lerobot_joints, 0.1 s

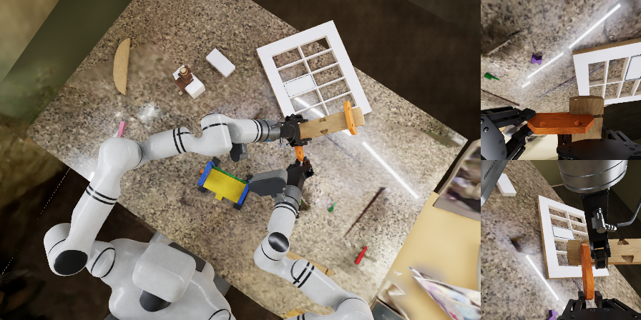R joints 71 53 -135 -120 -128 -76 222, 471 -165 203, 74 2 -67, 53 -65 55, 20. L joints -97 -88 133 45 84 46 5, 554 -130 214, 48 -58 -66, 78 62 2, 50. Camera 292 -54 1163, 10 5 -99, 48 -88 1
{"right_j1.pos": 71.1, "right_j2.pos": 53.1, "right_j3.pos": -135.0, "right_j4.pos": -120.1, "right_j5.pos": -127.5, "right_j6.pos": -75.8, "right_j7.pos": 221.8, "right_grip.pos": 32, "left_j1.pos": -96.7, "left_j2.pos": -88.3, "left_j3.pos": 133.3, "left_j4.pos": 45.0, "left_j5.pos": 84.4, "left_j6.pos": 46.1, "left_j7.pos": 5.3, "left_grip.pos": 81}

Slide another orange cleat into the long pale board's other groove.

{"right_j1.pos": 67.6, "right_j2.pos": 51.6, "right_j3.pos": -134.8, "right_j4.pos": -123.7, "right_j5.pos": -131.1, "right_j6.pos": -74.2, "right_j7.pos": 223.8, "right_grip.pos": 31, "left_j1.pos": -96.7, "left_j2.pos": -88.3, "left_j3.pos": 133.3, "left_j4.pos": 45.0, "left_j5.pos": 84.4, "left_j6.pos": 46.1, "left_j7.pos": 5.3, "left_grip.pos": 13}
